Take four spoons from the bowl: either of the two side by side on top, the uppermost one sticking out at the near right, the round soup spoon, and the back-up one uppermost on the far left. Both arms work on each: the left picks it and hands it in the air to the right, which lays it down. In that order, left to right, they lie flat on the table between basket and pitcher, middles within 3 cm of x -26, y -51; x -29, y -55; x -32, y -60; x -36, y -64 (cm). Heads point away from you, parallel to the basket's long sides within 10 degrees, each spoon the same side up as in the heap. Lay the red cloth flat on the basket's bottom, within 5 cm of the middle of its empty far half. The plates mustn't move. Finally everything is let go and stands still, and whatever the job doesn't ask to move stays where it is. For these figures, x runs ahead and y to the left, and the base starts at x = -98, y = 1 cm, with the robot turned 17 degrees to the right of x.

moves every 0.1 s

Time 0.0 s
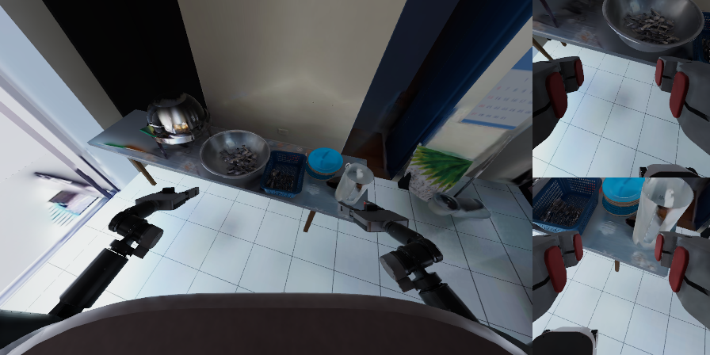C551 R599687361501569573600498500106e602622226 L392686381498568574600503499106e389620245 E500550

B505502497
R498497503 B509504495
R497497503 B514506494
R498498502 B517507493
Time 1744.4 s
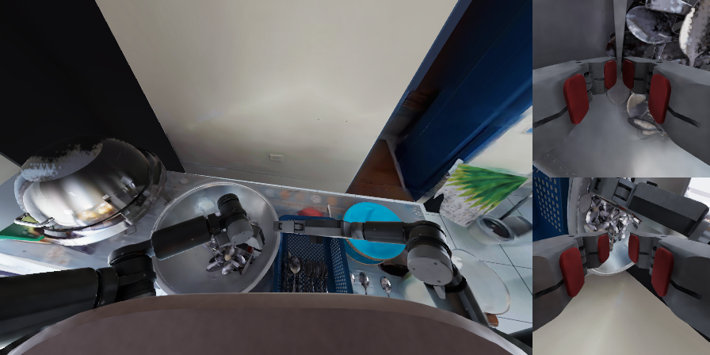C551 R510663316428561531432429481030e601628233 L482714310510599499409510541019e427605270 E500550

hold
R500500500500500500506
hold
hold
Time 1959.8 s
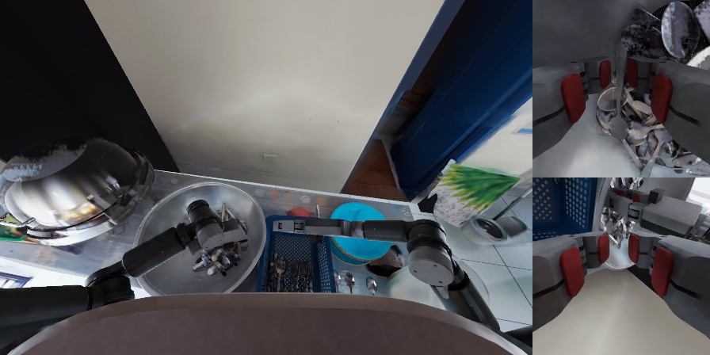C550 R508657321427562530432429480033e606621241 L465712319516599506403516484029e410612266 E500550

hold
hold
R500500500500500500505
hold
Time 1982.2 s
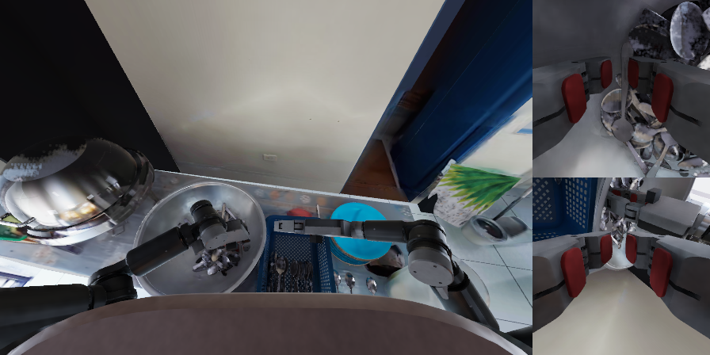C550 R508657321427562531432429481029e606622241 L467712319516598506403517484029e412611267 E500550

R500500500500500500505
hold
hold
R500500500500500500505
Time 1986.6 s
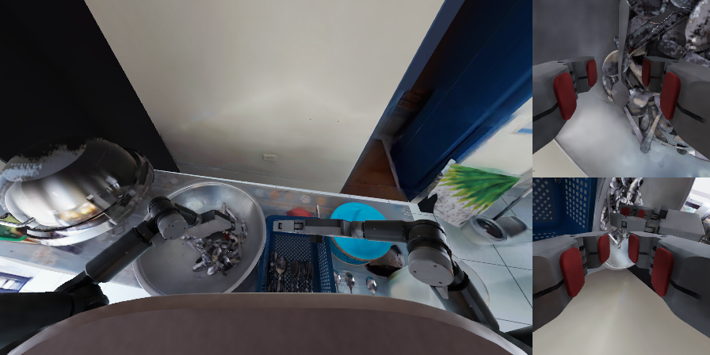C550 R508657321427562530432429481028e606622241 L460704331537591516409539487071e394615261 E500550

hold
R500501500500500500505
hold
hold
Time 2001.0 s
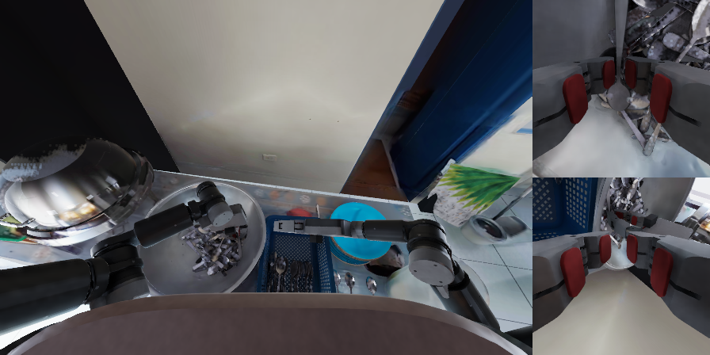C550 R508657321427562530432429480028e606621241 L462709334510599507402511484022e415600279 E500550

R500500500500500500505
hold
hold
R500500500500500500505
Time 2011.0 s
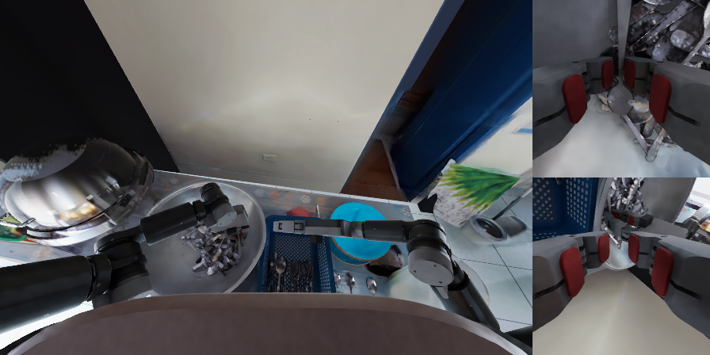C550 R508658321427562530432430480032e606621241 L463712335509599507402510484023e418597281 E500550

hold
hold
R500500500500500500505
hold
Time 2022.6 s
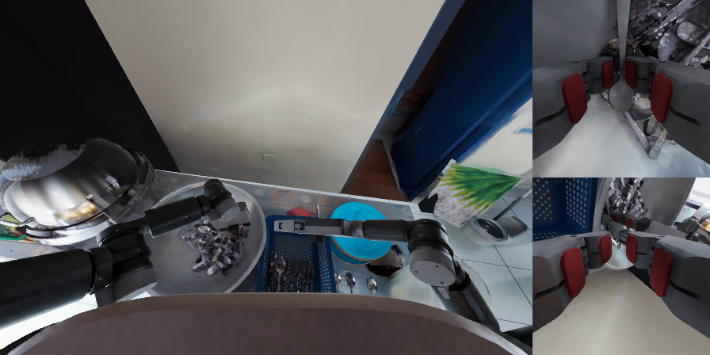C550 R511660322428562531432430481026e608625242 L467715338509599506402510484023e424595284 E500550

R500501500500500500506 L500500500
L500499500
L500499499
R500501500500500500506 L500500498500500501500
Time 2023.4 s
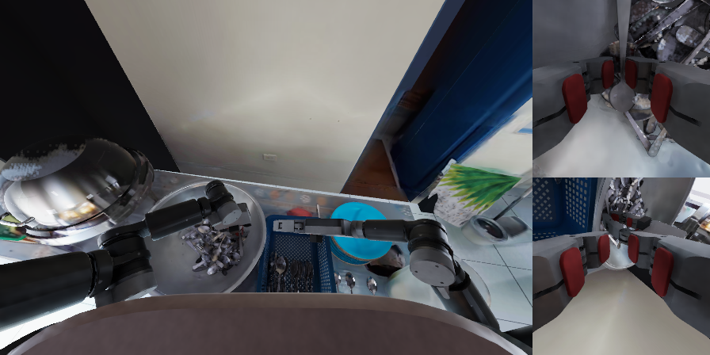C550 R511660322427562531432429481028e608625242 L467714337507600507402508484023e424597283 E500550

L500500498
L500501498500500501500
Le505499499
L500500498500500502500
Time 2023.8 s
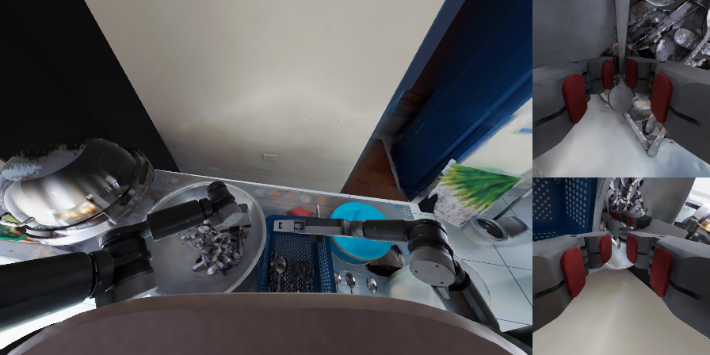C550 R511660322427562531432429481027e608625242 L467714336505600507401506484023e425597283 E500550

L500500497
R500501500500500500505 L500501498
L500501499
hold
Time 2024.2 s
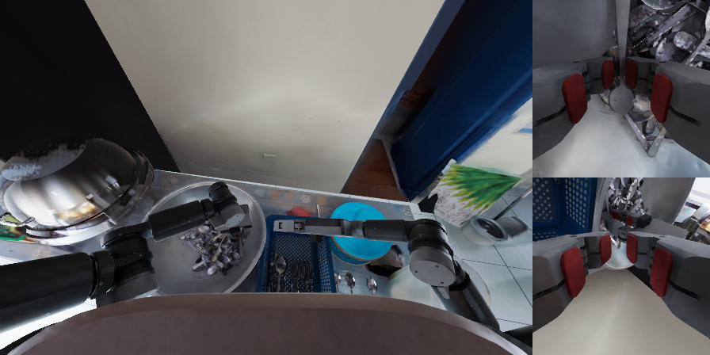C550 R511660322427562531432429480030e608625242 L467714335504600507401505484023e426596283 E500550

R500501500500500500505
hold
hold
R500501500500500500506
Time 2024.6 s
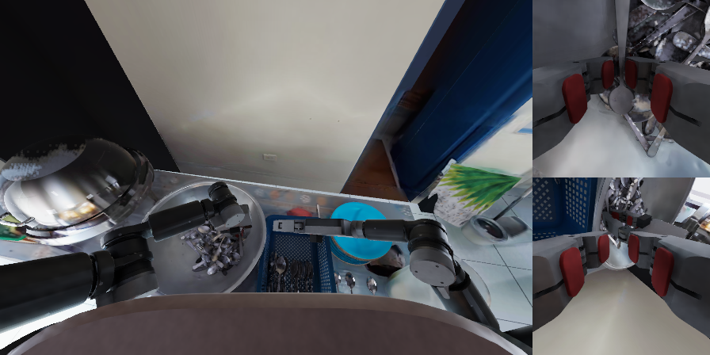C550 R511660322427562531432429480031e608625242 L467714335504600507401505484023e426596283 E500550

hold
hold
R500501500500500500506
hold
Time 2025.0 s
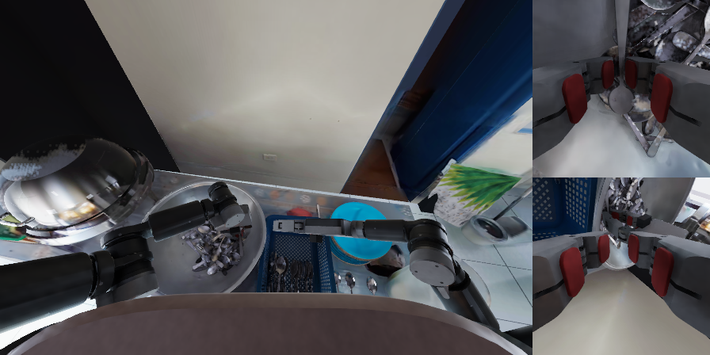C550 R511660322427562531432429480029e608625242 L467714335504600507401505484023e426596283 E500550

hold
hold
hold
hold
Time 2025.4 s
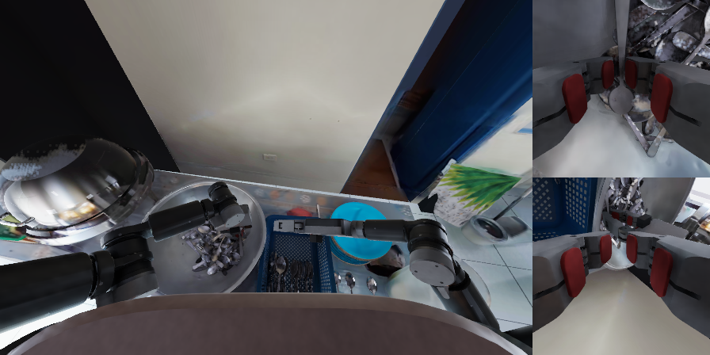C550 R511660322427562531432429480027e608625242 L467714335504600507401505484023e426596283 E500550

hold
hold
hold
hold
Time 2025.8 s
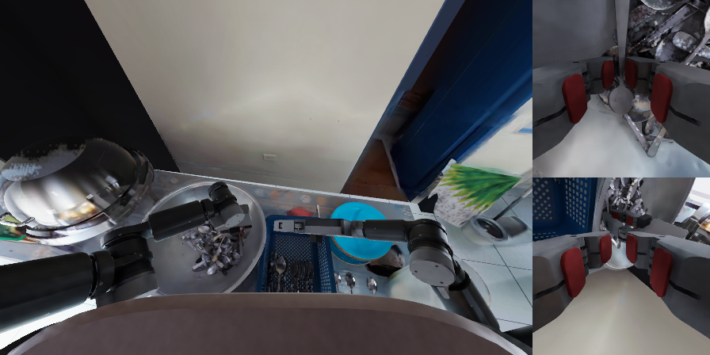C550 R511660322427562531432429480030e608625242 L467714335504600507401505484023e426596283 E500550

R500500499500500500506 L499501500501500501500
L499502500
L500503499
R500501500500500500506
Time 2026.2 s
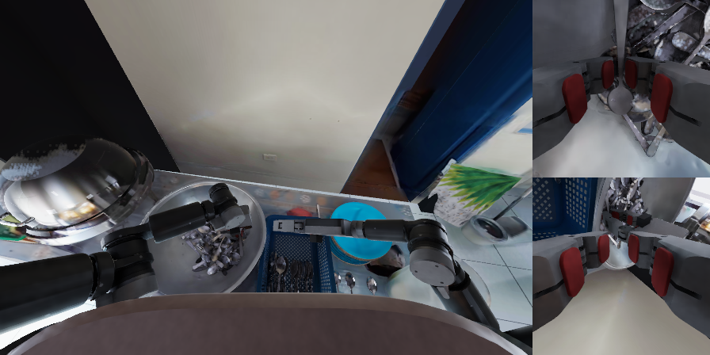C550 R511660322427562531432430480032e608625242 L467714335503600508401505484023e426597282 E500550

hold
L500502500
hold
hold
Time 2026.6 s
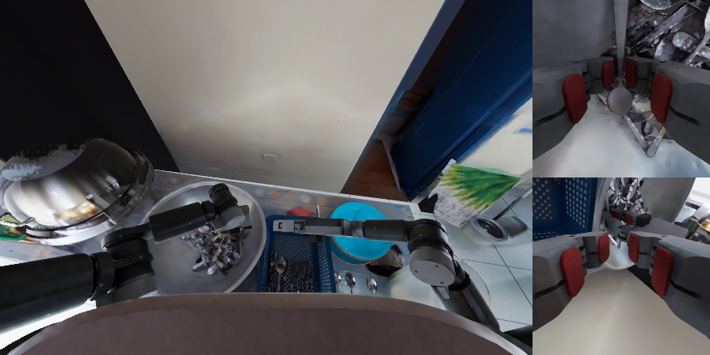C550 R511660322427562531432430480033e608625242 L467715335503600508401504484023e426597282 E500550

L500502500
L500502500
R500500500500500500505 L500502500
L500502500
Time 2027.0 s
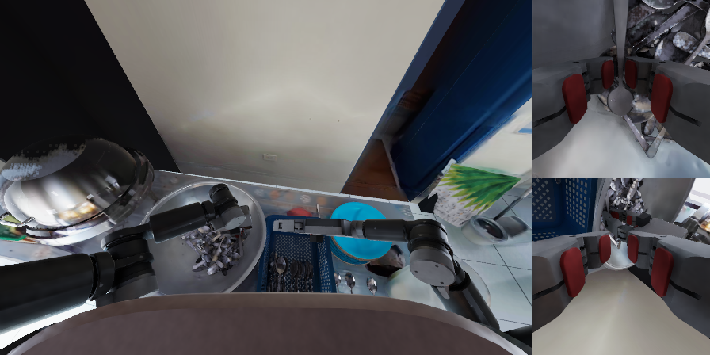C550 R511660322427562531432430480027e608625242 L467715335503600508401504484023e426597282 E500550

L500502500
R501501500500500500507 L500502500
L500502500
L500502500
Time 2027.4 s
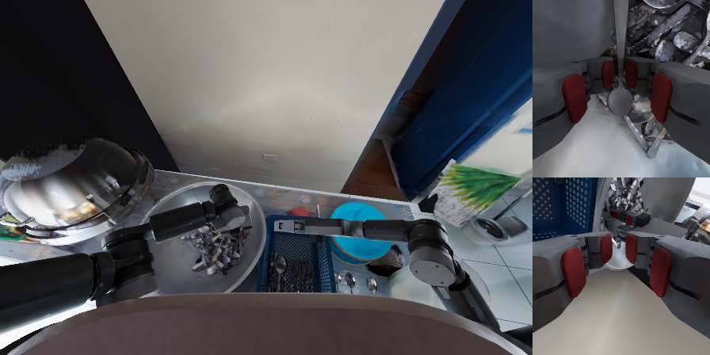C550 R511660322427562530432430480029e608625242 L467715335503600508401504484023e426597282 E500550

R500500500500500500505 L500500500
R500501500
hold
R500501500500500500505
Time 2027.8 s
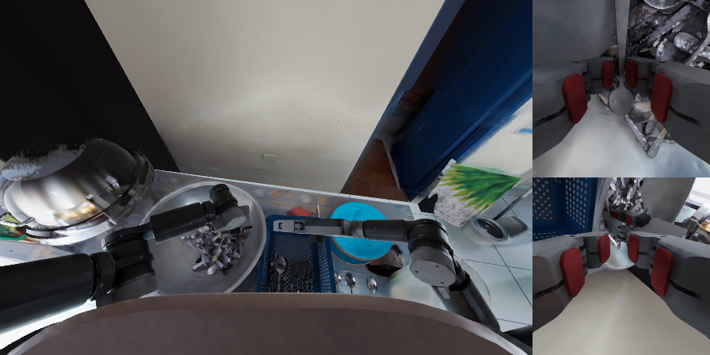C550 R511660322427562530432430480032e608625242 L467715335503600508401505484023e426597282 E500550

hold
hold
hold
R500501500500500500506
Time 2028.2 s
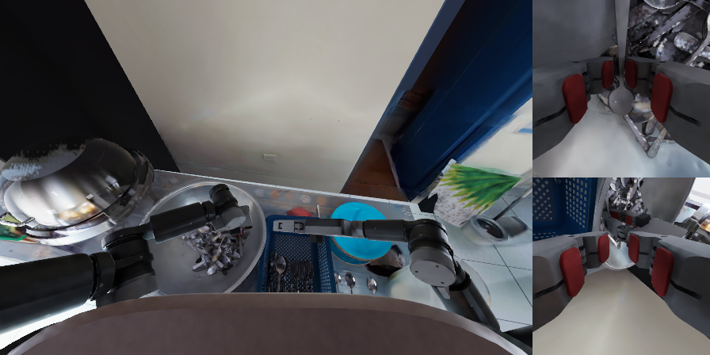C550 R511660322427562530432430480033e608625242 L467715335503600508401505484023e426597282 E500550

hold
hold
R500500500500500500506
hold
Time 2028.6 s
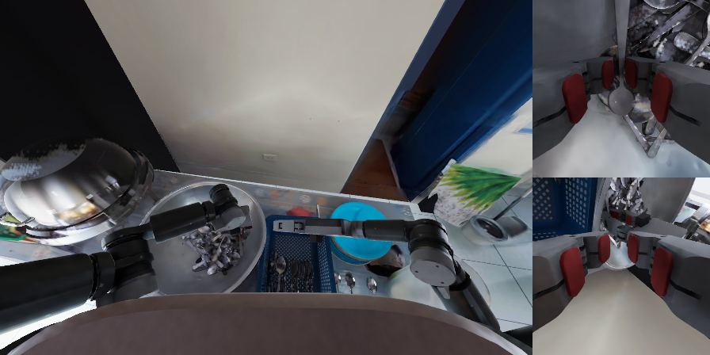C550 R511660322427562530432430480028e608625242 L467715335503600508401505484023e426597282 E500550

hold
R500501500500500500505
hold
hold
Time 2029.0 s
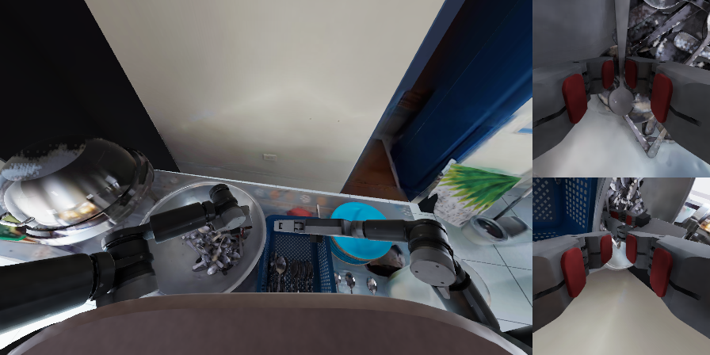C550 R511660322427562530432430480028e608625242 L467715335503600508401505484023e426597282 E500550

hold
hold
hold
hold
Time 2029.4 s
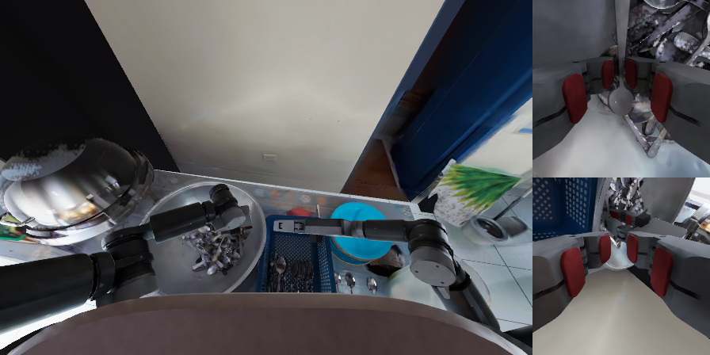C550 R511660322427562530432430480030e608625242 L467715335503600508401505484023e426597282 E500550

hold
hold
hold
R500501500500500500506
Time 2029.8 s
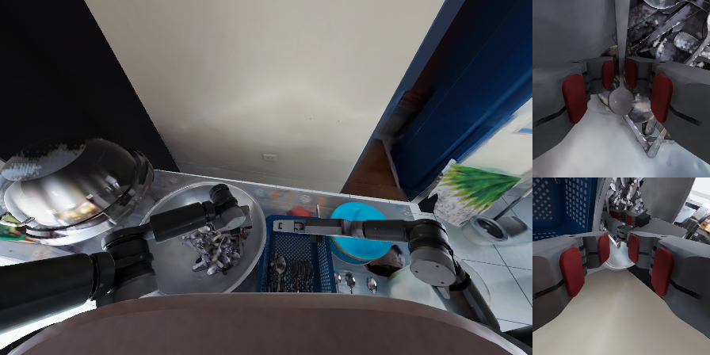C550 R511660322427562530432430480032e608625242 L467715335503600508401505484023e426597282 E500550

hold
hold
R500501500500500500506
hold
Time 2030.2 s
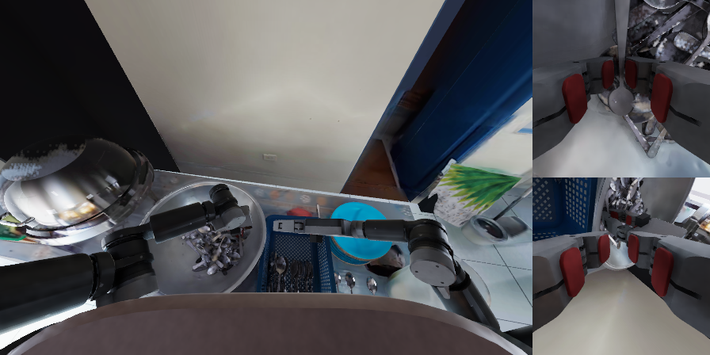C550 R511660322427562530432429480028e608625242 L467715335503600508401505484023e426597282 E500550

hold
R500500500500500500506
hold
hold
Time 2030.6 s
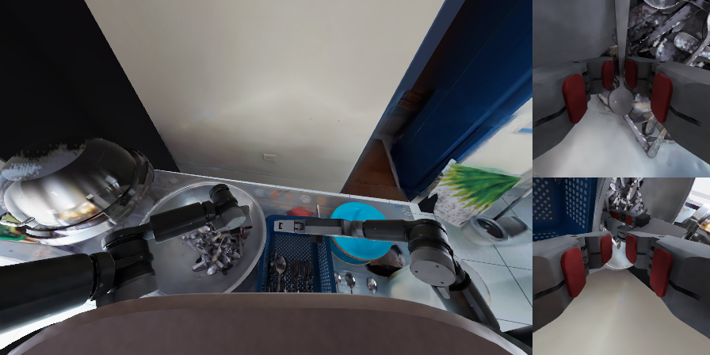C550 R511660322427562530432429480029e608625242 L467715335503600508401505484023e426597282 E500550

R500501500500500500505
hold
hold
hold
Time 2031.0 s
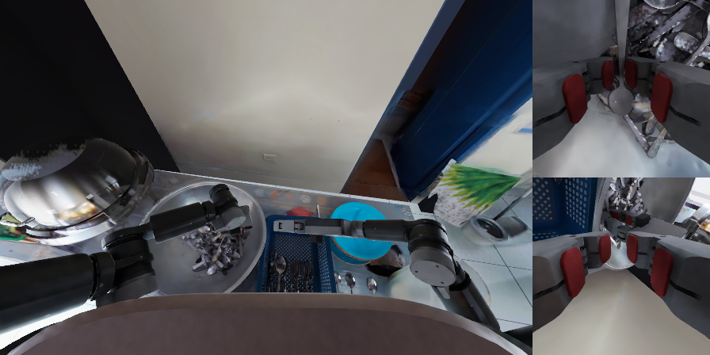C550 R511660322427562530432429480029e608625242 L467715335503600508401505484023e426597282 E500550

R500501500500500500505
hold
hold
R500500500500500500505
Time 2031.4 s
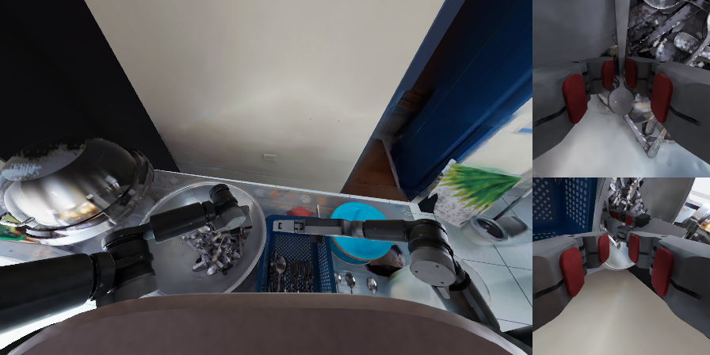C550 R511660322427562530432429480033e608625242 L467715335503600508401505484023e426597282 E500550

hold
hold
hold
L499501500
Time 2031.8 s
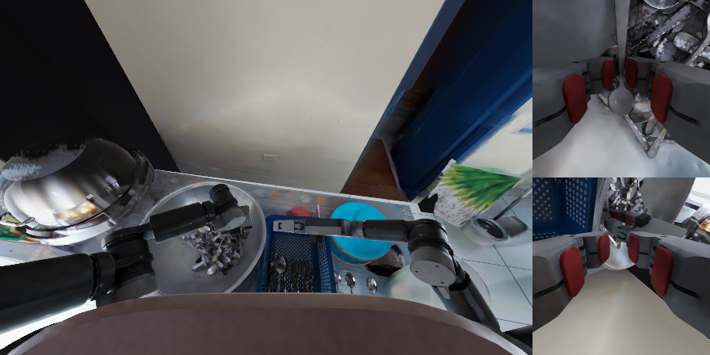C550 R511660322427562530432430480029e608625242 L467715335503600508401505484023e426597282 E500550

hold
hold
L499502500
hold
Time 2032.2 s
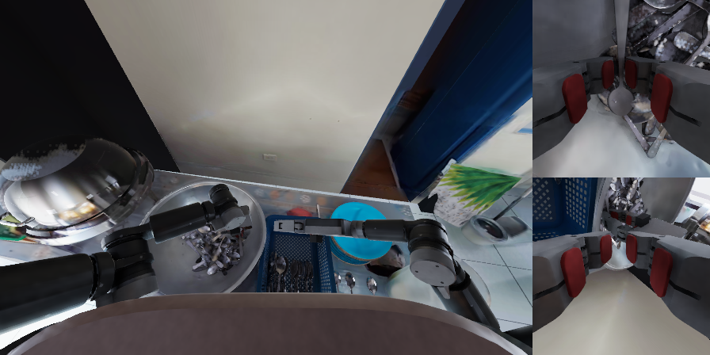C550 R511660322427562530432430480028e608625242 L467715335503600508401505484023e426597282 E500550

hold
R500501500500500500505
hold
hold
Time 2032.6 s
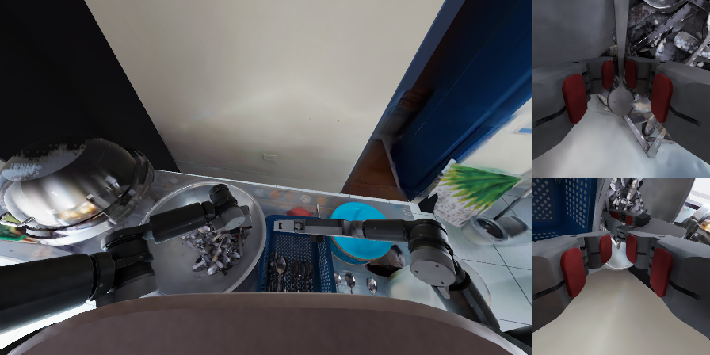C550 R511660322427562530432430480026e608625242 L467715335503600508401505484023e426597282 E500550

R500501500500500500505
hold
hold
hold
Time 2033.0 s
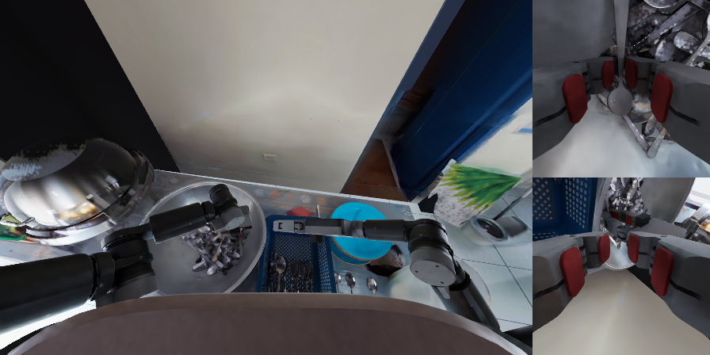C550 R511660322427562530432430480032e608625242 L467715335503600508401505484023e426597282 E500550

hold
hold
hold
R500501500500500500505
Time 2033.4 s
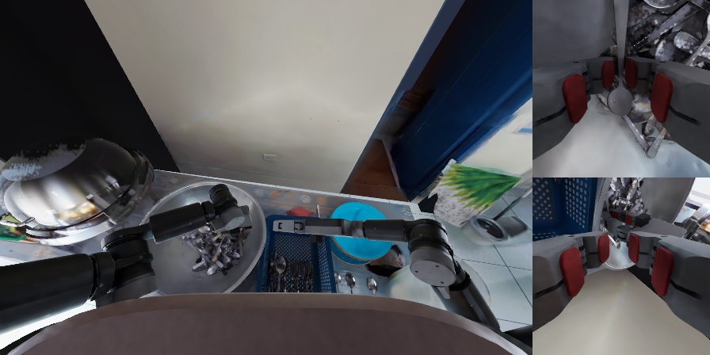C550 R511660322427562530432429480032e608625242 L467715335503600508401505484023e426597282 E500550

hold
hold
R500501500500500500506
hold
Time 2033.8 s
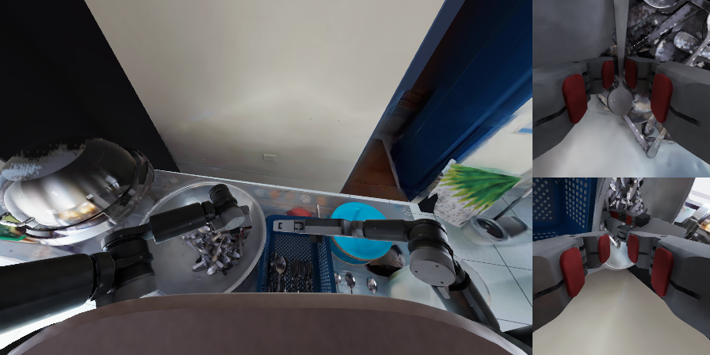C550 R511660322427562530432429480031e608625242 L467715335503600508401505484023e426597282 E500550

hold
R500500500500500500505
hold
hold
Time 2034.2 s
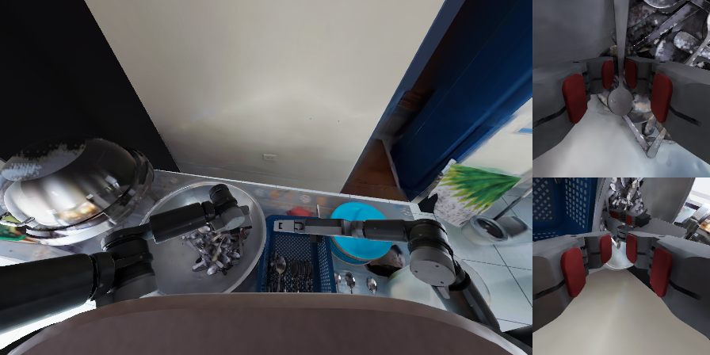C550 R511660322427562530432430480027e608625242 L467715335503600508401505484023e426597282 E500550

hold
R501501500500500500505
hold
hold
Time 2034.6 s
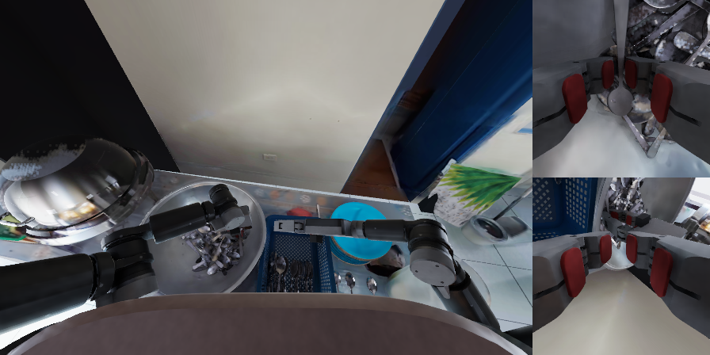C550 R511660322427562530432429480029e608625242 L467715335503600508401505484023e426597282 E500550

R500501500500500500506
hold
hold
R500500500500500500505
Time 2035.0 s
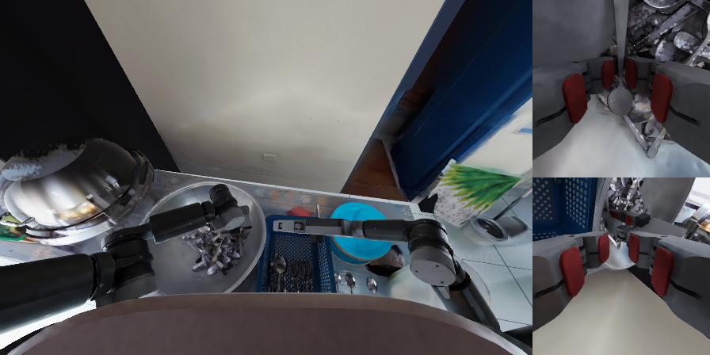C550 R511660322427562530432429480032e608625242 L467715335503600508401505484023e426597282 E500550

hold
hold
R500501500500500500505 L501501499
L501501498499500499500
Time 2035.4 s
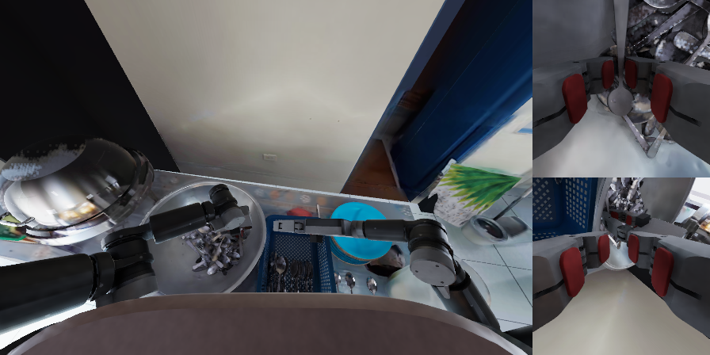C550 R511660322427562530432429480032e608625242 L467715335503600508401505484023e426597282 E500550

L501501497
hold
R500501500500500500505 L501500499
L500500498
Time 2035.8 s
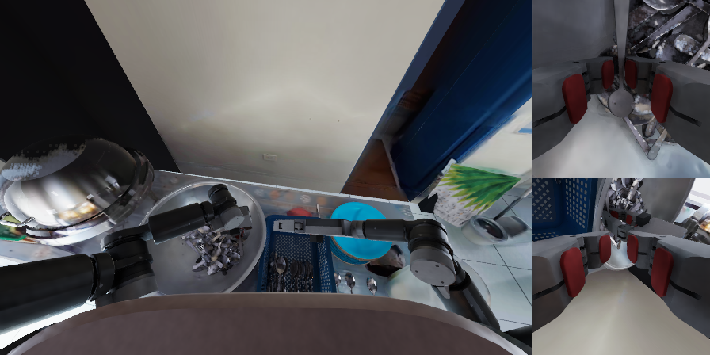C550 R511660322427562530432429480029e608625242 L467715335504600508401505485023e425598282 E500550

L500501498
R500500500500500500506 L500501497
L501500497
L501501497
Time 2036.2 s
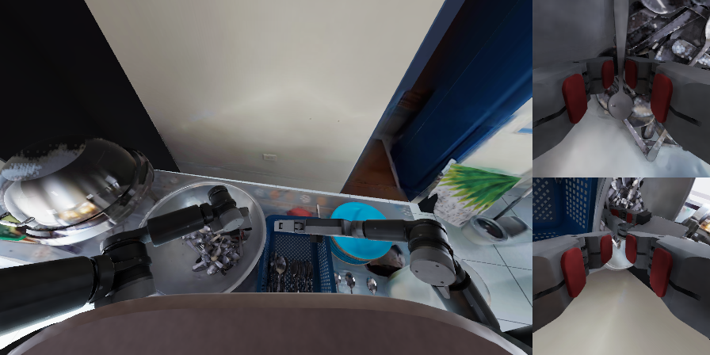C550 R511660322427562530432429480029e608625242 L467715333504600507401505485023e424599281 E500550

R500501500500500500506 L501501498
L500501498
L500501498
R500501500500500500505 L501501498
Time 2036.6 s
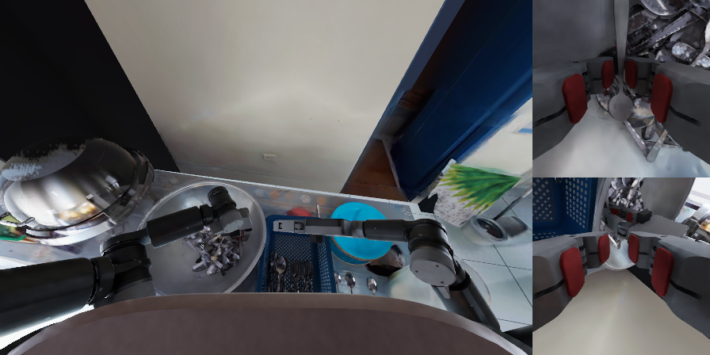C550 R511660322427562530432429480032e608625242 L467715333504600508401505485023e424600280 E500550

L501501498
L500500498
hold
R500500500500500500505
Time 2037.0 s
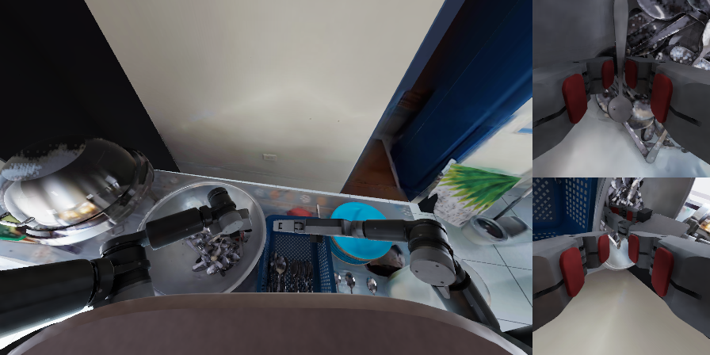C550 R511660322427562530432429480031e608625242 L467715332504600507401505485023e424601280 E500550

hold
hold
R500501500500500500506
hold
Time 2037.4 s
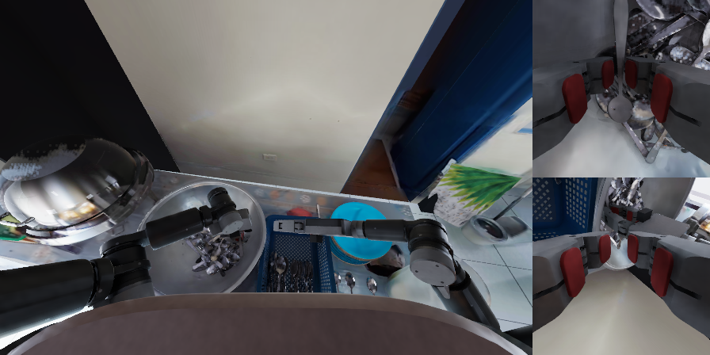C550 R511660322427562530432429480027e608625242 L467715332504600507401505484023e424601280 E500550

hold
R500501500500500500506
hold
hold
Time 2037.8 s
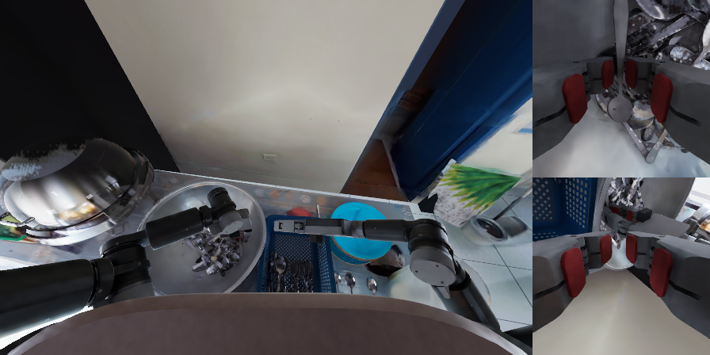C550 R511660322427562530432429480028e608625242 L467715332504600507401505484023e424601280 E500550

hold
hold
hold
hold
